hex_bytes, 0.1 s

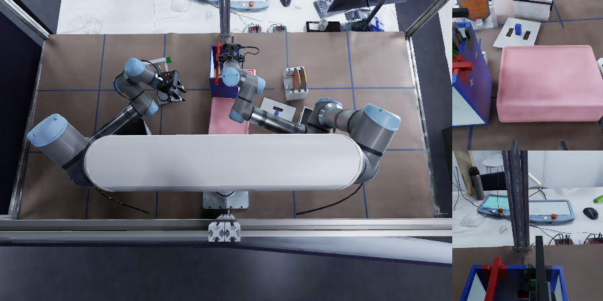R 19 1281 790, 3 64 77, 100 0 -4, 14. L -227 1305 571, 57 82 -6, -10 -1 -100, 42. Camera 1607, -1 98 21, 100 1 0

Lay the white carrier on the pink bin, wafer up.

8378057CD800800800FFF800800800800800800852
